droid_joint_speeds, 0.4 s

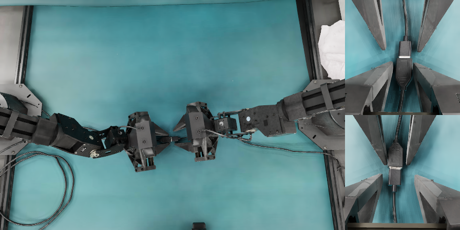R joints 8 17 45 4 -21 -3, -58 -25 18, -9 76 -65, 99 11 -1, 31. L joints -17 19 40 -50 -24 30, -67 14 14, 10 -76 -64, -99 -14 1, 17. Camera -128 -6 676, 20 0 -98, -2 -100 0

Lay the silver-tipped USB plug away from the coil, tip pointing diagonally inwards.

[0.00, 0.04, 0.00, -0.01, -0.04, 0.01, 0.46, 0.00, 0.00, 0.00, 0.01, 0.00, -0.01, 1.00]
